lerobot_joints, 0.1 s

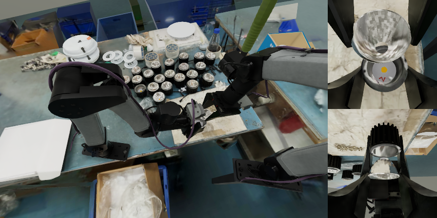R joints 32 87 57 -57 -21 100, 176 -88 105, -15 33 -93, -92 -39 1, 47. L joints -66 108 26 62 1 0, 164 -68 31, 36 -86 -35, -92 -39 0, 59. Camera -89 0 571, 49 15 -86, 16 -98 -8
{"right_j1.pos": 32.1, "right_j2.pos": 87.2, "right_j3.pos": 57.0, "right_j4.pos": -56.8, "right_j5.pos": -20.9, "right_j6.pos": 99.7, "right_grip.pos": 54, "left_j1.pos": -66.3, "left_j2.pos": 108.2, "left_j3.pos": 26.0, "left_j4.pos": 61.9, "left_j5.pos": 0.9, "left_j6.pos": 0.2, "left_grip.pos": 68}

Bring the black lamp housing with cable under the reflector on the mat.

{"right_j1.pos": 32.7, "right_j2.pos": 87.4, "right_j3.pos": 56.4, "right_j4.pos": -55.7, "right_j5.pos": -20.8, "right_j6.pos": 100.1, "right_grip.pos": 47, "left_j1.pos": -66.3, "left_j2.pos": 108.5, "left_j3.pos": 25.9, "left_j4.pos": 62.1, "left_j5.pos": 0.9, "left_j6.pos": 0.4, "left_grip.pos": 54}
